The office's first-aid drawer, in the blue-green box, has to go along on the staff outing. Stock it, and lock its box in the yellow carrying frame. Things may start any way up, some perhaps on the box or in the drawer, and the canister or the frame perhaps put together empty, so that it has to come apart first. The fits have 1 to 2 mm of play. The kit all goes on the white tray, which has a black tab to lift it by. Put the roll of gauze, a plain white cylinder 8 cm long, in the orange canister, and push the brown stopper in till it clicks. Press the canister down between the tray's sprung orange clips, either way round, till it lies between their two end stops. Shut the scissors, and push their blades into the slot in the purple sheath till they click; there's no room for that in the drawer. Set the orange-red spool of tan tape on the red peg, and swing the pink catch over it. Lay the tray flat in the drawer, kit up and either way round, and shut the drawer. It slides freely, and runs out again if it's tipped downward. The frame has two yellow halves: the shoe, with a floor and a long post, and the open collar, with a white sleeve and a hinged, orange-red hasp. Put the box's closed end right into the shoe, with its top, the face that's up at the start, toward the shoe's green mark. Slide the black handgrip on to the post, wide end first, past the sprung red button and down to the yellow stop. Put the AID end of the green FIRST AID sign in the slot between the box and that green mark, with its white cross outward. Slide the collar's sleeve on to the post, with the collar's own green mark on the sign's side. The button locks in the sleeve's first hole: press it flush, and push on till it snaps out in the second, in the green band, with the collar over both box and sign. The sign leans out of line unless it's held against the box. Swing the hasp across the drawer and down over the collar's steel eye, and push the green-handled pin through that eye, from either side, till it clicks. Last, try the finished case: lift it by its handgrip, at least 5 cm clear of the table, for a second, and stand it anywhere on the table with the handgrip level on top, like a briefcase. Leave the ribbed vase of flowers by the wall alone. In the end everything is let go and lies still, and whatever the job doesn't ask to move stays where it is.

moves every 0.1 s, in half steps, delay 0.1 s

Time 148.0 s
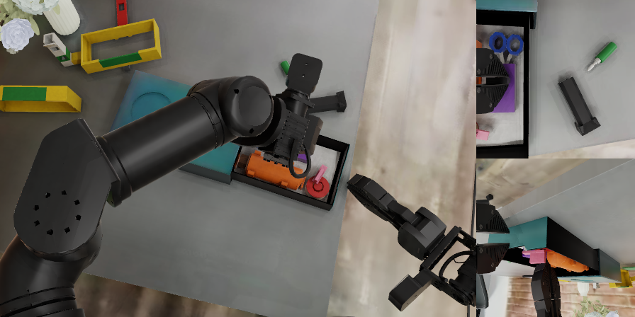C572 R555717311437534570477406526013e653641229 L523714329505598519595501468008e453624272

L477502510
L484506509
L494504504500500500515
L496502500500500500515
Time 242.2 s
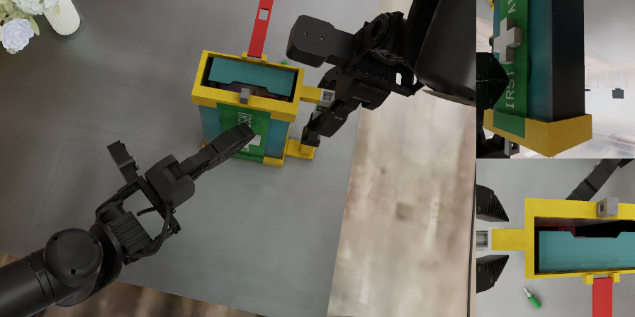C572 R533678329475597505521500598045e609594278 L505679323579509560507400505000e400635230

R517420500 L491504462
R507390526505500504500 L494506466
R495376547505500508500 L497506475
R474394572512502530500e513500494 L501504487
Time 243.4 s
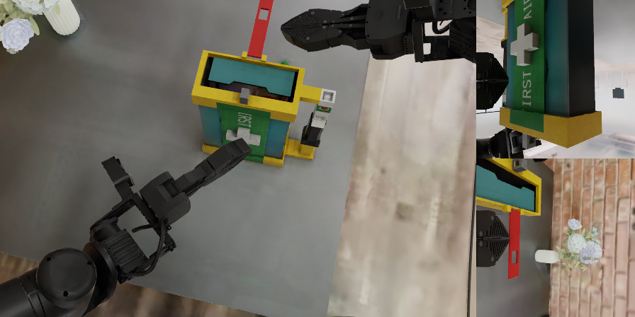C572 R517659356409537520521498598000e628623272 L503679317579509560507400505000e398635225

R452546507495500507500 L499504497
R462508509 L499502497
R474502505 L501502498
R490502505 L501504498
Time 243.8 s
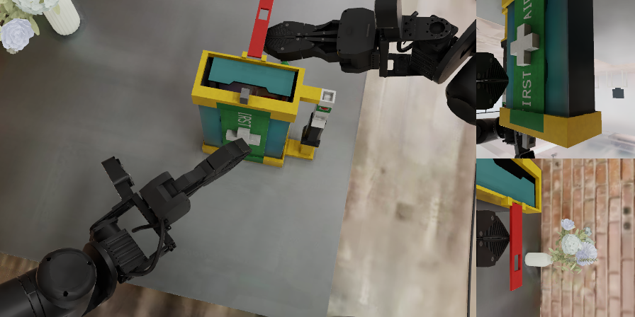C572 R509666357407531519520500598000e622632275 L503679317579509561507400505000e398635225

R495500502 L501502496
R497498501 L501502496
L501502498
L499504497
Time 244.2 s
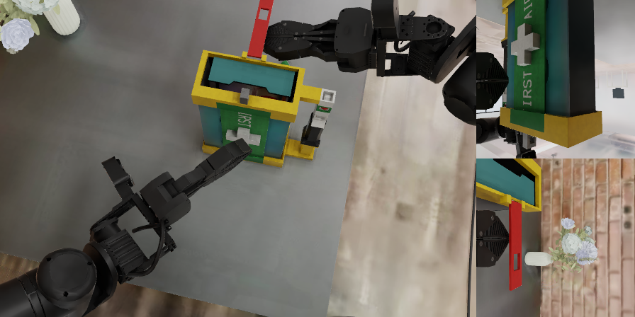C572 R508667357407531520521500598000e621632275 L503679317579508560507400505000e398635225

L499504497
hold
hold
L501504498
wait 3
R504490501
R508480501
R508456501
R508442501
R503436493
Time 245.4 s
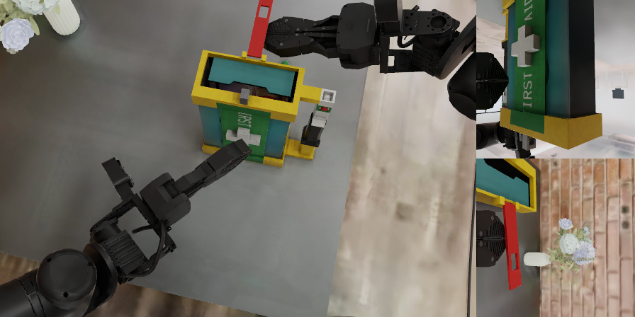C572 R508662357407531519521501598000e623630275 L503679316579509561507400505000e398635225

R499438485
R496448471
R493454463e523496485
R492474454e524506482
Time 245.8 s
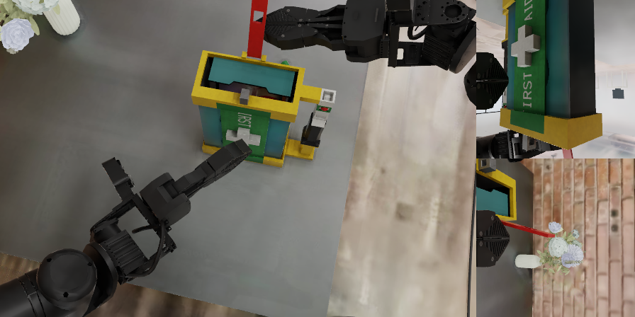C572 R508651353407531520521500598000e626626273 L503679316579509561507400505000e398635225

R491490447
R492512443
R491520445
R495528453
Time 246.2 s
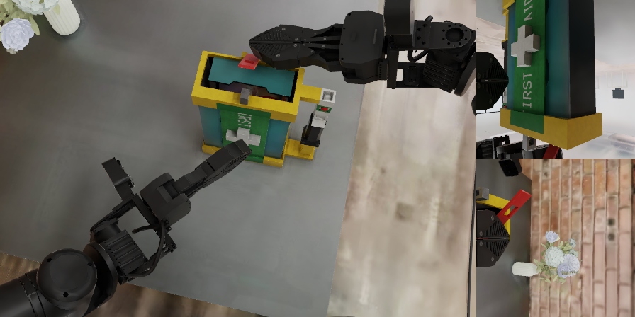C572 R505649344407530520521500598000e630627270 L503679316579509561507400505000e398635225

R496534460
R497532473
R499528480
R503508493
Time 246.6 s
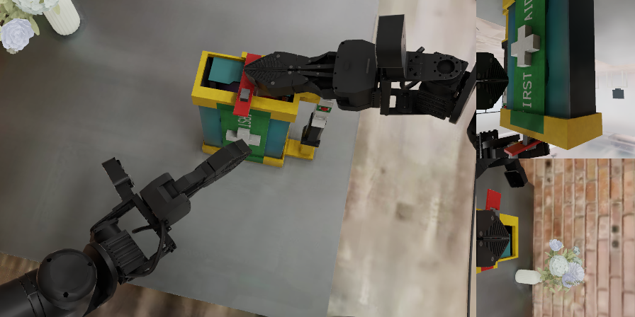C572 R504654335407530520520500598000e633629267 L503679316579509561507400505000e398635225

R505492498
R504490501e501506496
R503492503e501508498
hold
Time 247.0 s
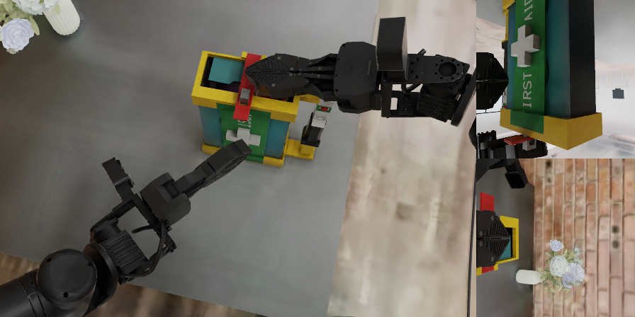C572 R504654335407530520521500598000e633629267 L503679316579509561507400505000e398635225

hold
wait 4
R509492499 L507508494502502505540
R517484496 L513514488505504510540
R527472530500504489540 L532532472511506521532
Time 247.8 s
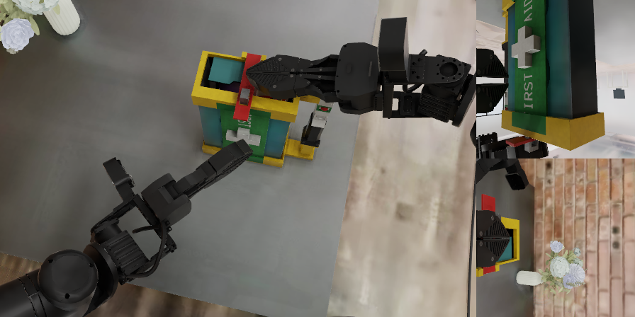C572 R505653334407531519520500598000e633629267 L504680316579510560510401504017e398635226

R529464563500506477540 L548548461517508533514
R521468607500516466536 L563558454521510545500
R513488634497522458518 L567558460528510554500
R514524630490534460507e392466568 L567544472533506558500
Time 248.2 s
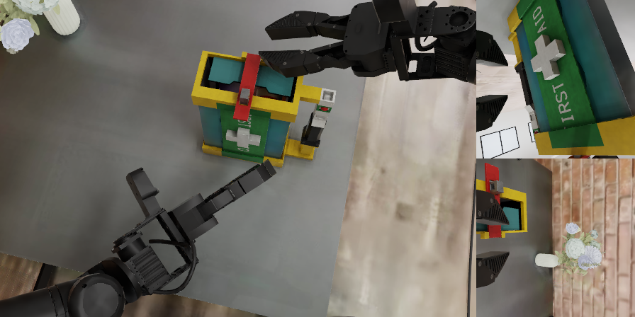C572 R511652349417550525528498596039e627622273 L514691309578524558539409487040e401638231

R521552622484544464500e386484557 L560538483535500559500
R525586596480548473500 L556526494537494555500
R532604579480550479500 L552522499537488553500
R537624549482544486500 L546512509539478549500
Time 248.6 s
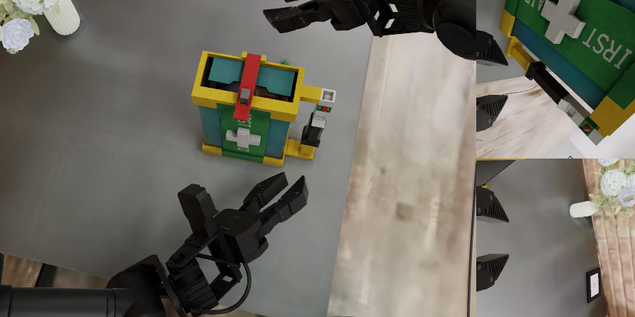C572 R516665373443571541557498582043e607620283 L526697307561538569574441467040e413643245

R537636525487540489500 L541506516538472547500
R540642496490530492500e491590490 L532492528536464544500
R535640475491520495500e507598481 L525472540536458540500
R529622464492514499500 L515464544528460532500
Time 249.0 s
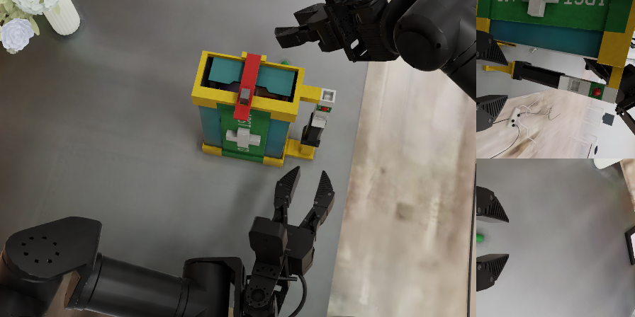C572 R525692377461579548576498565043e600631284 L532697311528532590595480477040e434652258

R527602463494508500500 L509460544520462525500e537616444
R520566476 L500470534513472516500e509634411
R515544484499504497500 L483490528503474508500e512606419
R508518495 L485500518499486502500
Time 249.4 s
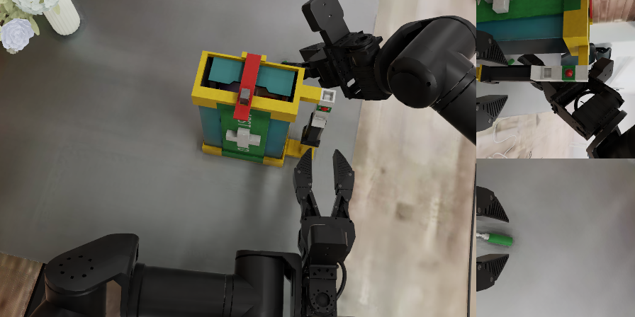C572 R529709371464581547579500561043e604642280 L535689318504520598600500496040e444668253

R503506497 L495498507
R504498501 L496498505
R504498501 L497500503
R504498501 L497500503
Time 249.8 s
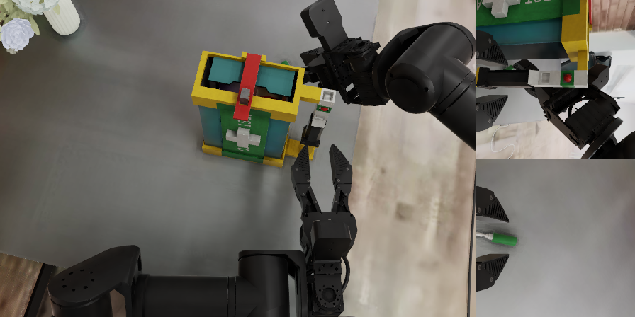C572 R529711371465581547580499560043e604644279 L534689319500521598600500500040e446673249

R504500501 L497500503
R506500502 L497500503
R503500503 L497500503
L497500503
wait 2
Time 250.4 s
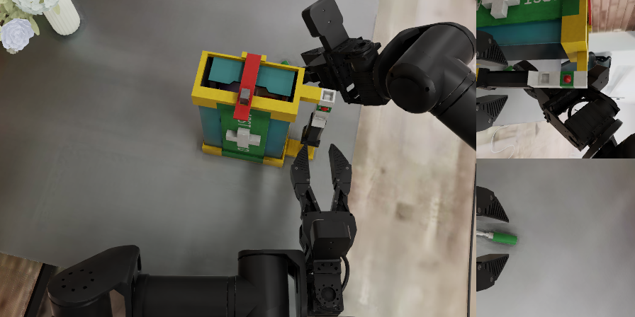C572 R529711371465581547580499560043e604644279 L534689319500521598600500500040e446673249

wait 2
L499502508
L500504517
R495508507 L498506532e507518483
R492520514499502502500 L499506540e510522480
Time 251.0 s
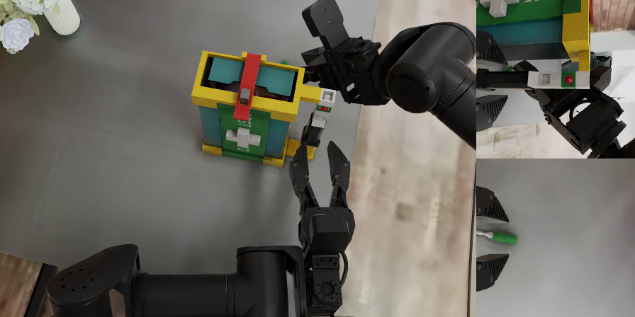C572 R530711371465581548580499560043e603644279 L534690322500521598600500500040e446673249

R484536519 L496510539
R480546524 L499506536
R482542519 L500506528
R488530515 L500502523e511516487
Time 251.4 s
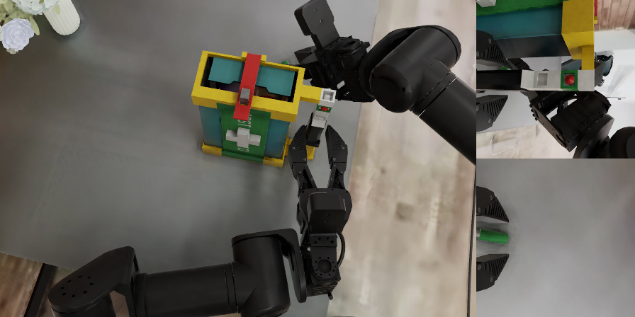C572 R526718376465580548580500559043e597645281 L534692329500521598600500500040e447676247

R495514509501502498463 L501500513500498500474e510516485
R497504501500502500463 L499502502498496499474
R498500499500500500472 L501498498500500500480
R499502497500500500491 L500500500500500500485
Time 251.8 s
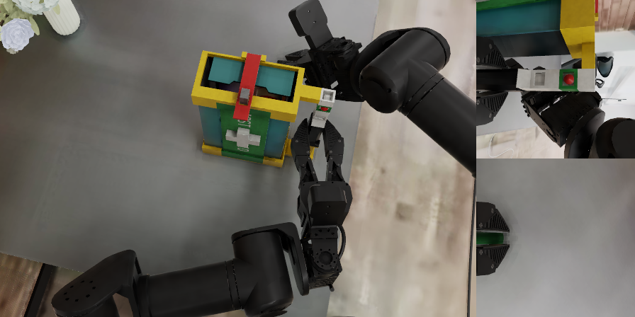C572 R525721377465581548581500559016e594645281 L534692332499521598600500501029e448677245

R501502498500500500492 L501500498501500498485
R501502498500500500492 L501498498501500498485
R501502498500500500492
hold
